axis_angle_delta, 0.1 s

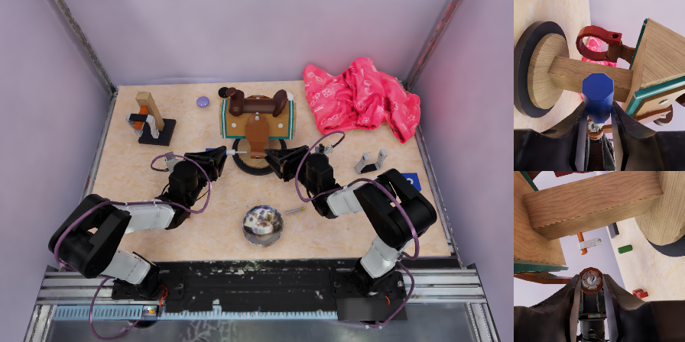R 354 -44 130, 81 55 -21, -26 1 -97, 25. L 359 103 138, 94 -25 -24, 25 1 97, 22. Camera -161 -26 951, 49 2 -87, 0 -100 -3

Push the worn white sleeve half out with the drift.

right position: 0.2 -0.2 0.1; rotation: 0.13 -0.22 -0.97 0.5; gripper: 2.6
left position: 0.1 -0.9 -0.9; rotation: 0.75 0.66 -0.09 1.6; gripper: 0.8
